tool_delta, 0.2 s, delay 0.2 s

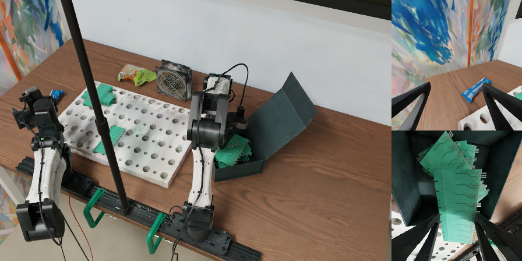R 91 944 794, 9 99 -13, 30 -15 -94, 59. L -574 843 869, -71 6 70, 70 6 71, 91. Camera 1050, 1 75 67, 100 -1 0

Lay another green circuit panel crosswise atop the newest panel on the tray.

R450464471510505456489 L500500500500500500501
